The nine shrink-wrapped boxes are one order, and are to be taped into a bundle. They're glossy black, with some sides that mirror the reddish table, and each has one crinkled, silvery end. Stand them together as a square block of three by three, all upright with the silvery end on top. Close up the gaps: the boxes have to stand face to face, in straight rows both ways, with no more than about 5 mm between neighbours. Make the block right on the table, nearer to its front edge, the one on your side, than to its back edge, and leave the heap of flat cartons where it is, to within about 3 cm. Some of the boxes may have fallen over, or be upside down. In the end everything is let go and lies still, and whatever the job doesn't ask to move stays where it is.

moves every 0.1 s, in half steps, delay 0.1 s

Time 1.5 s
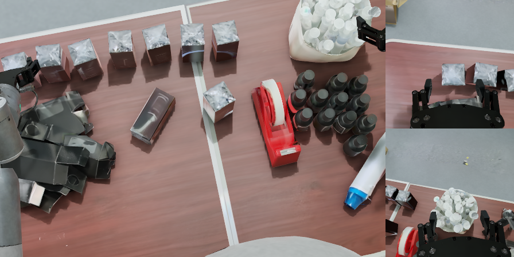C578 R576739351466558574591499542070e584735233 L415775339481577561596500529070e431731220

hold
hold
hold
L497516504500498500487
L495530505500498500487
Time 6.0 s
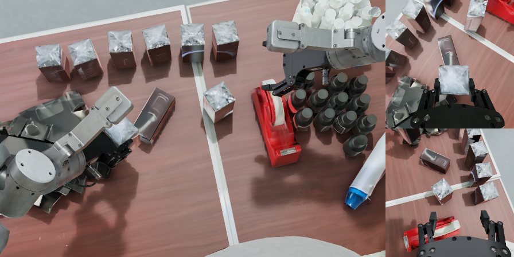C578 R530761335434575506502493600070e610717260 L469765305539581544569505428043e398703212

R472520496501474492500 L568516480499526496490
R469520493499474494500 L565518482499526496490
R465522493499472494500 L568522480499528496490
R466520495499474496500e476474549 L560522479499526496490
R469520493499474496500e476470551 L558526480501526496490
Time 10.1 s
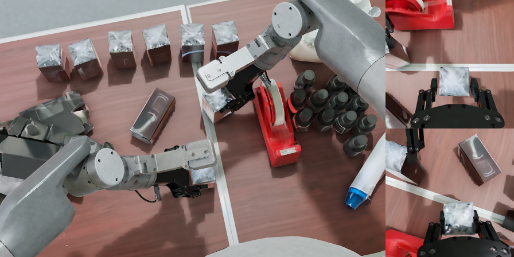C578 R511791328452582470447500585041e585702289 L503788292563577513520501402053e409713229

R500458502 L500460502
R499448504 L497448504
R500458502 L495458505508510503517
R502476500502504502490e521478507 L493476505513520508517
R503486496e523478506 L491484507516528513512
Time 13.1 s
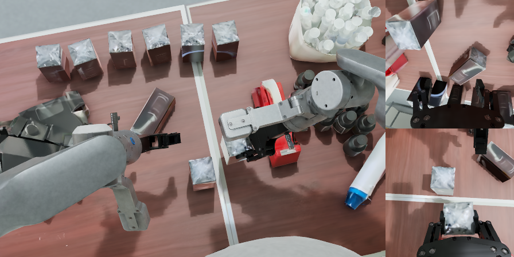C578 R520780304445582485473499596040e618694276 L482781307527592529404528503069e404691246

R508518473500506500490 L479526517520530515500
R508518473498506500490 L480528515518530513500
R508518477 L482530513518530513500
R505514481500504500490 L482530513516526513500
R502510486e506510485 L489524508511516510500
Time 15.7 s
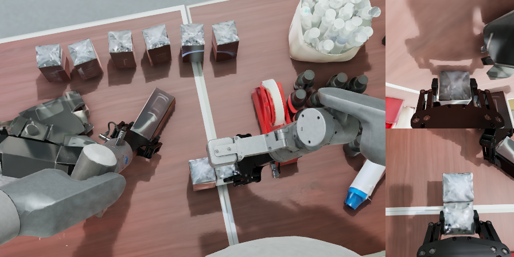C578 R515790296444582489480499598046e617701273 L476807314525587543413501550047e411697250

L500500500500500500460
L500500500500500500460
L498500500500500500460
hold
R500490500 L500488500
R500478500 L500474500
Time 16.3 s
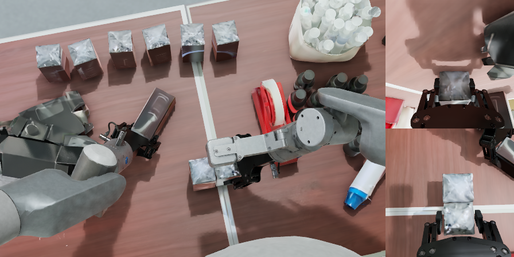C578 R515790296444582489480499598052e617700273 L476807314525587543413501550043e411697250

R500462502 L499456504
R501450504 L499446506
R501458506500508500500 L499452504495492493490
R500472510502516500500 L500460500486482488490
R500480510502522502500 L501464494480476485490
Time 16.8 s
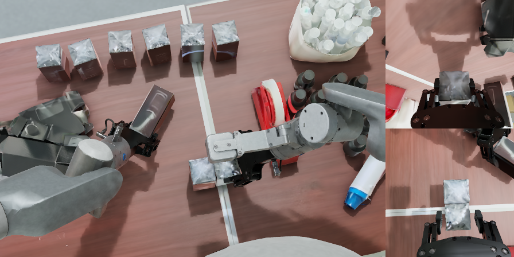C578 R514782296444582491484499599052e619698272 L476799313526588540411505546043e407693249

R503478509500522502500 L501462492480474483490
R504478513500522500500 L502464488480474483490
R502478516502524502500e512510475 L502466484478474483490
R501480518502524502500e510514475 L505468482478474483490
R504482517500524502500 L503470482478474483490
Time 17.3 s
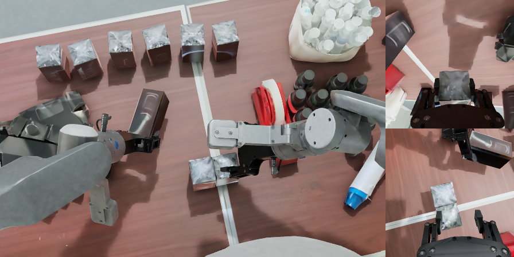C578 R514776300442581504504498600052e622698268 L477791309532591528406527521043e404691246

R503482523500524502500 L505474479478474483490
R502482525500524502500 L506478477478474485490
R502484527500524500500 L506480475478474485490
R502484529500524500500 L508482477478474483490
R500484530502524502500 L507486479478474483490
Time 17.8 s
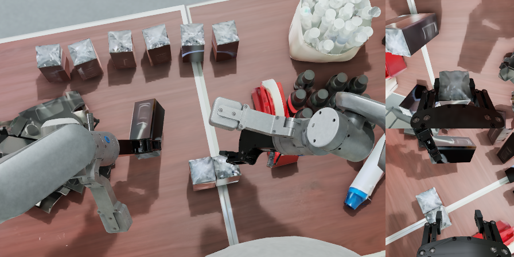C578 R515772307444581517526498596052e623701265 L478785302540590518410542491043e401690242

R499486532502526502500 L507488479476474482490
R499488532500526502500 L507492481476474484490
R499488534499524504500 L505494482478474485490
R501492536501524504500 L507496483478474485490
R502496539500526502500 L504498484476474484490
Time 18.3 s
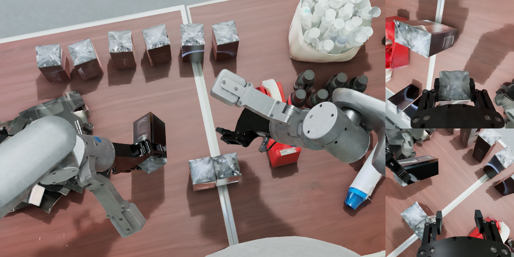C578 R516768316448580530547497588052e621705263 L481783297551585509423551462043e400691239

R500498538500524502500 L506498487476474484490
R500496540500524502500 L504500488476472484490
R502500541500526502500 L503502490476472484490
R500500542502526502500 L503502490476474484490
R500504540500526502500 L503502492478474485490
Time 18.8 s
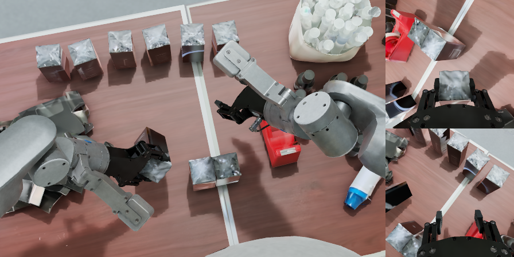C578 R516767327455579542566497575052e615712261 L484782293562578505443549434043e399692236

R502504541500524502500 L503502494478472485490
R502506543500524502500 L503502494476472484490
R502508543500526502500 L503502494476474484490
R500512542500526502500 L501504496476474484490
R498512540500524502500e464516509 L501504496476474484490
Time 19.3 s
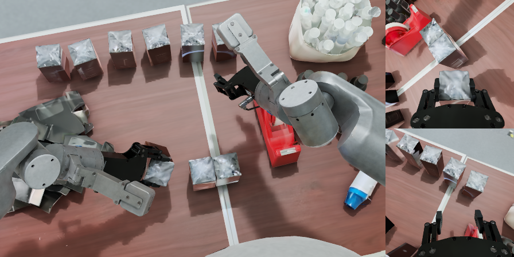C578 R517769338465578552581497559052e606719261 L485782292572569505468540414043e399695233

R498514540500524502500e466512511 L501504496476474484490
R500512542502524502500 L501504496476474484490
R498516540502524502500 L501504496476472484490
R498516538500524502500 L501504496476474484490
R498510524500516502500 L499504496485484490490
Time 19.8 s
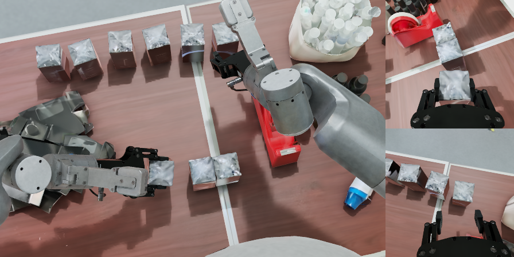C578 R517773347476578558592498540052e597723262 L486782291580559510495522403043e399698230

R499508520502514502500 L501504496487486492490
R503512521502514502500 L502502498485484492490
R499512518500514502500 L502504498487484492490
R502506514500510500500 L500502498493490495490
R498504512500508500500 L500502498493492495490
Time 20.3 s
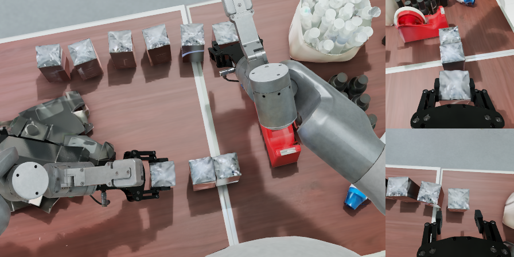C578 R517776352482577561596499529052e591726262 L487783290583554513509510401043e399700228

R502506512500508500500 L502502500493490495490
R500506512502508502500 L504504499491490495490
R502506512502510500500 L505502497491492493490
R502508510500510500500 L505502497493492493490
R500508510500508500500 L507502497493492495490
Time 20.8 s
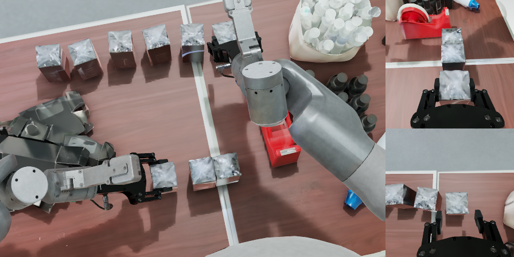C578 R517777354486577562598499522052e587726262 L487784290584551516517503402043e399701226

R503502509 L504500499496496497490
L504496501
L504496503
L504496501
L502496500
hold
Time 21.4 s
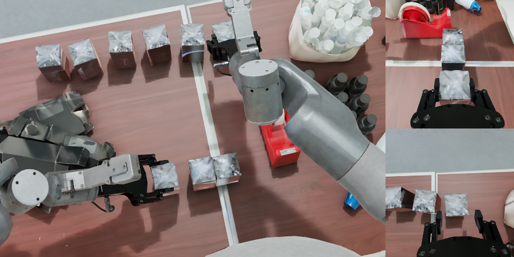C578 R517778355488577563598499520052e586727263 L488785289585550517520500402043e400701226

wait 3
L504504501
L510508501
L514510504
L514510504
L512510504
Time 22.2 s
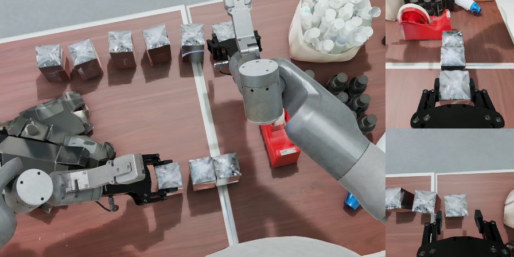C578 R517778355488577563598499519052e586727263 L490785290585550517520500402043e401702227

L514510502
L514510502
L514510502
L510510501
L504512501
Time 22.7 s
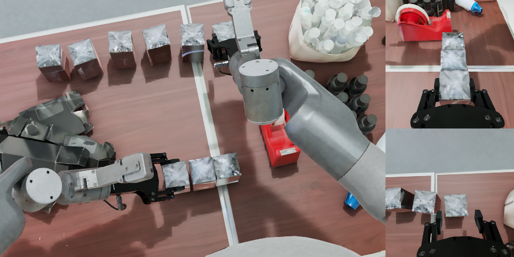C578 R517778355488577563598499519052e586727263 L493787290585550517520500402043e402704228

L500514500
L500514500
L502512498
L502512498
L500512500
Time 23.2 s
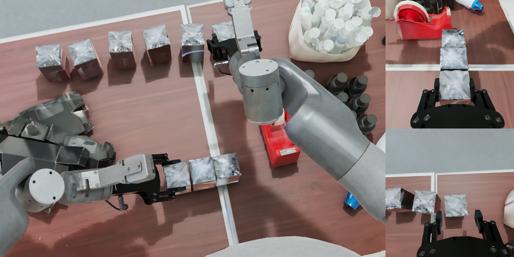C578 R517778355488577563598499519052e586727263 L493789291585550517520500402043e403705229

L500514500
L500500500500500500490
L500500500
hold
hold
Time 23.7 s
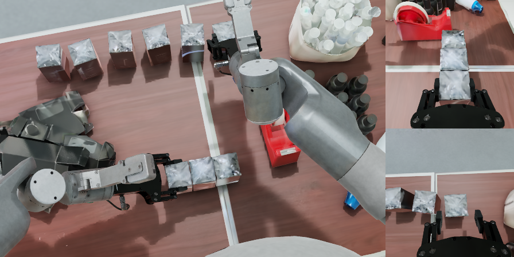C578 R517778355488577563598499519052e585727263 L494790291585549517520501402043e404706229

hold
R497526508500498500505
R494550515500496500505
R494554513500494500500 L504502501
R496544512 L510500501498500502490
R499530506 L510500501
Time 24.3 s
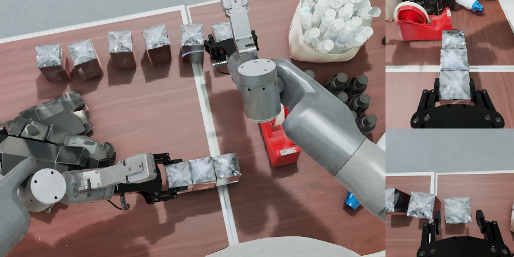C578 R516786358486576563598500522057e585726264 L494790291585549517520500402043e404706229

R498520502 L508500499
R496508499498498500460 L504500499500500500514
R498504500498498500460 L502500498500500500511
R498502498500498500460 L502500498500500500510
R498502498500498500460
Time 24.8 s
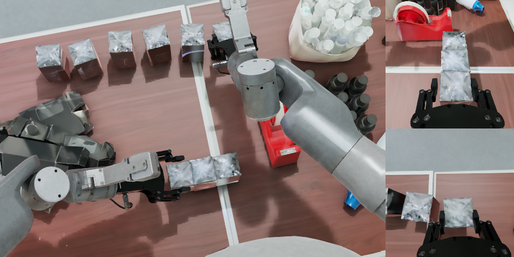C578 R516789359486577563598499522041e584726265 L495790291585550517520500402053e404706229

R498502498500498500460
R498502498500500500460
hold
R500488498 L500490500
R498476498 L500478500
R500458502 L497462504
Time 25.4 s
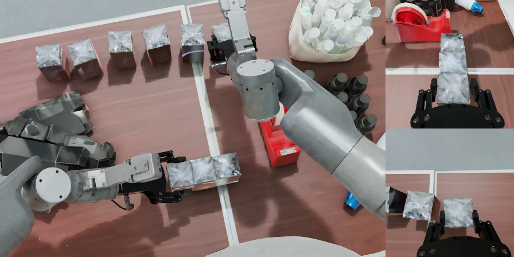C578 R516788359486577562597499523041e584726265 L496789290585550517520500402053e404706229

R502448502 L495450505
R515432492498488502490 L488446510500488502500
R527422480496476501490e556490490 L482450515495476503500
R532426473498474500490e565486487 L473456520495472503500
R520436461498474502490 L468462522495474503500
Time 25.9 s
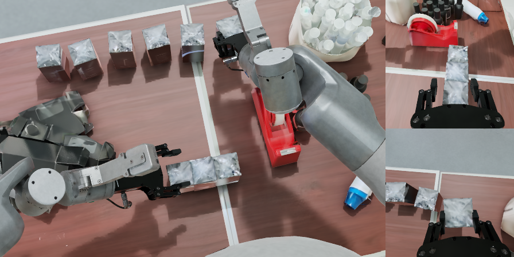C578 R519773355479578558594500534041e592724265 L494777293582552525530498405053e398700224

R514450462498476502490 L471470520495478503500
R512456457498476502490 L466472523495476503500
R506458446498472502490 L461474529495474505500
R505464452498476500490e558460507 L464480527495478505500
R503468450498476500490e557454511 L463482529495478503500
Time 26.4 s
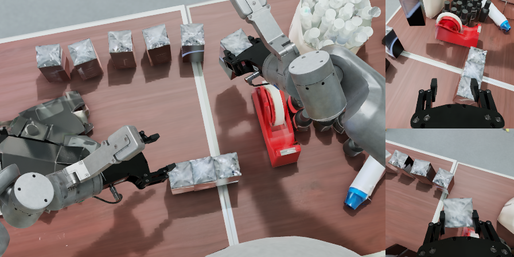C578 R520762343465580549584504555041e606718263 L486770299573556540551495414053e394695219

R500466445500474500490 L456482534497476504500
R498470447500476502490 L459484530497478504500
R496474443500476502490 L459488528495478503500
R497476437502474500490e548450501 L457490532495476503500
R495478437502474500490e546446503 L457490532495478503500
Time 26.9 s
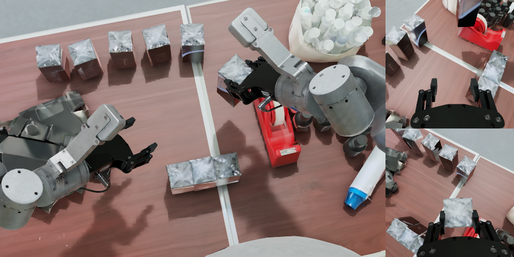C578 R519755328453580538569506572041e617709263 L476767306562560551567494426053e393692216

R497480439502474502490 L457492532495478503500
R495480437502474502490 L455494534497478504500
R496484435502476502490 L456494534497478504500
R494488434504476503490 L455498534495476503500
R494492430504474503490 L454500536495476503500
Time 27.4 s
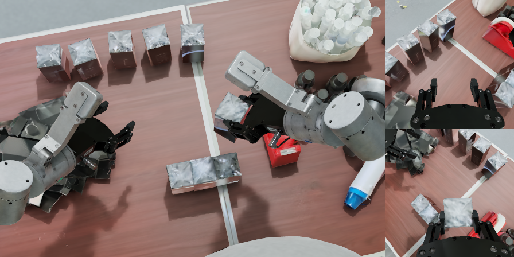C578 R517751311444579527551506586041e626699262 L466766314549564560581493442053e392691215

R495496428502474502490 L456500534495478503500
R494500430504474503490 L456502534495476503500
R495504428504474503490 L454502538495474505500
R496508431504476503490 L458502534495478503500
R494516432506476503490 L458504536495476503500
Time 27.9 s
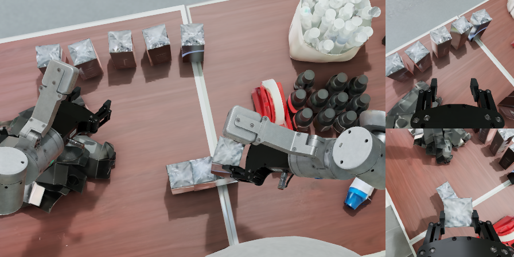C578 R515751293437576515529504596041e631693259 L455767322533568565592494461053e393693217

R494524430506474503490 L451506541495474505500
R494524434506476503490 L458506538497476504500
R494536443508476501490 L456508540497476504500
R492546444510474501490 L453514542495472503500
R493546452508478501490 L460512538495476503500
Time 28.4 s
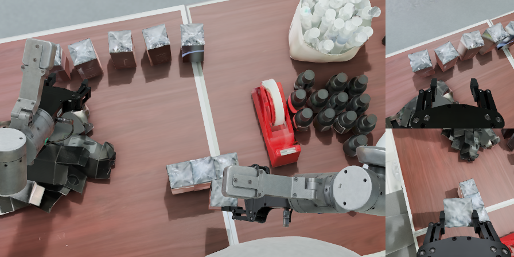C578 R514758278434574507507497600041e633691256 L443769331515572568598496482053e396696221

R491554468508480499490 L464512535495478503500
R489566482512480500490 L462516537495476503500
R486566486512482500490 L466518537496476501500
R492540489506488499490 L480510523498486502500
R492530501504492499490 L487508516500490502500
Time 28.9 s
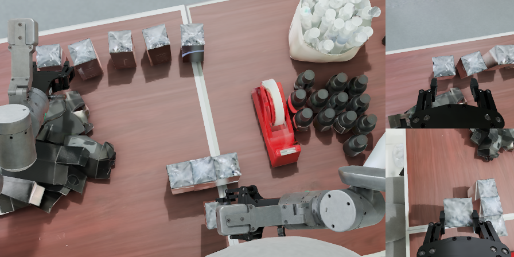C578 R512772272433575502490487599041e630697257 L434774339499575566600499502053e400701227

R492530513506494499490 L486510514498490502500
R492532513506494501490 L488512514498490500500
R491526509504494501490e488520498 L490508513500492500500
R493520509504496499490e490518497 L492506511500494500500
R493514507 L493506507500494500500
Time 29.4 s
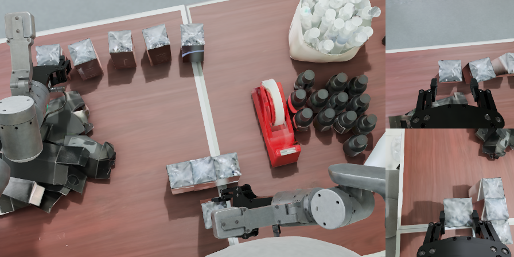C578 R511780274434575502484483597041e627700258 L432776342494576565600500510053e403704230

R495512505504498501490 L493504507
R495510505 L493504505498496500500
R495510503502498500490 L493504505
R495510505 L495500507500496500500
R495510505502496500490 L495500507
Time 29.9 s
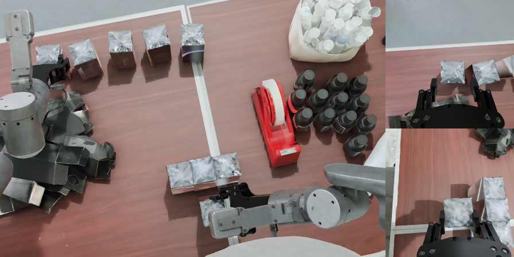C578 R510783275435576503482482597041e626702259 L431778342492577564599500513053e404705232

R495506505 L497500506
R495500503 L495500503
R496498501 L497498504
L497498504
R498498502 L498498502
R498498502 L498498502
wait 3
R500510512 L497520508
R503522523 L498542514
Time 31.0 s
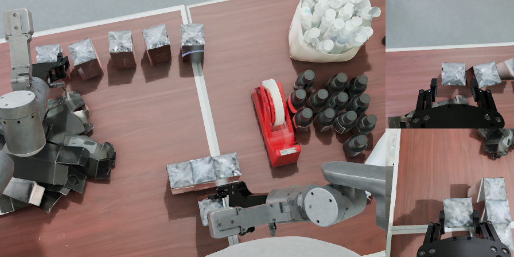C578 R510784275434575502481481596042e625703259 L430778344491576564599500514053e405705232

R503520523 L502550512
R500512514 L505546509
R499506508 L501532504
R499504506 L504524503
R499500504500500500514 L502514500498500502460
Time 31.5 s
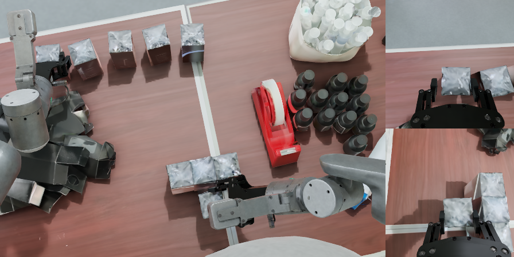C578 R510788279434575502481481596042e623704260 L429787347491576564599500514053e409708235

R500498502500500500512 L504508499498500502460
R500498502500500500510 L502502498500500500460
L503502496500500500460
L503502496500500500460
L501502496
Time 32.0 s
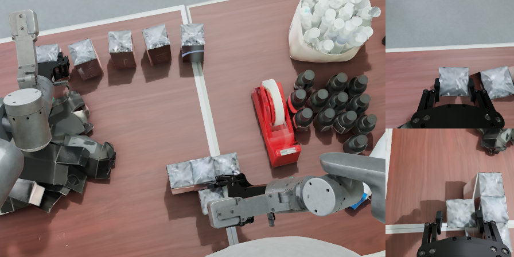C578 R510788279434575502481481596052e623704260 L430788347491576564599500514042e409708236

hold
R500490498 L500490498
R500478500 L500476498
R502464502 L500456502
R504454503 L499444506
R503454509500512500505 L495434493502510502490
R502460516498524500505 L491430480501520506490
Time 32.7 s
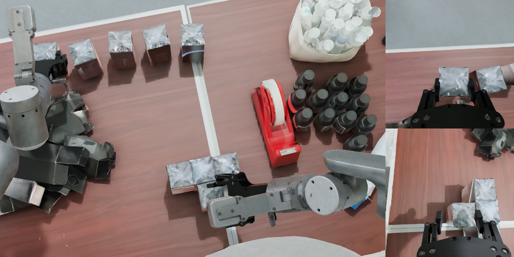C578 R509780279434575503482481597053e625702260 L430781345491577563599501513042e406706234

R500476510496520499500 L485446482501516506490
R500478516496520499500 L496452473501518504490
R500474526496528499500 L509452457499524504490
R496474526496526499500 L505454456499522506490
R494478527494524499500 L511462451501522506490
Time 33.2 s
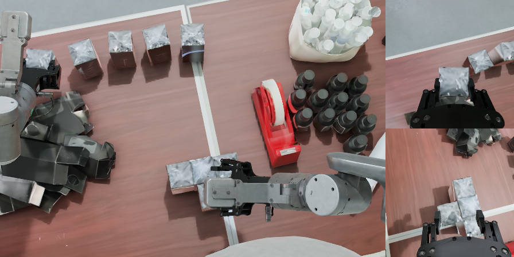C578 R509772285437576515503484599057e626702258 L430769337500578563600505494042e398698226

R492478537496528499500e486528484 L520466444501524504490
R494478538496526501500e486530484 L520474444499522504490
R493482535494526501500 L523480443499522504490
R493486545496528499500 L532484438499526504490
R490488541496524501500 L529488442499524504490
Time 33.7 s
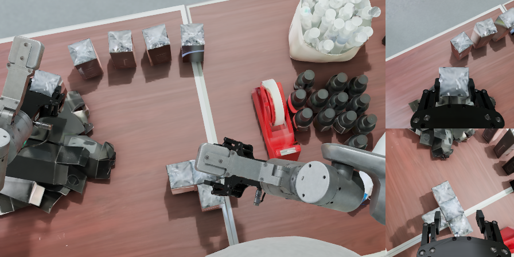C578 R508767294442577526526488596057e622709256 L436762323510578562596509474042e392690216

R493492544494526501500 L531492444499522504490
R494494552494530499500 L535494441500524502490
R491494547496526499500 L535498445500522502490
R491496547496526501500 L533500444500522502490
R492500551494528501500 L541502439500526502490
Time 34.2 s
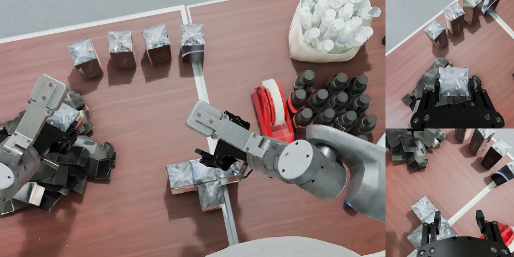C578 R507765307449578536548491587057e613718254 L444760309521578559588511454042e389683208

R493502547494526499500e452528507 L537504443500522502490
R491502549494526499500e452524511 L539508445500522500490
R491502557496528499500 L541510443500524500490
R490502551496526501500 L539512445500522500490
R491508547494526501500 L539514445500524500490
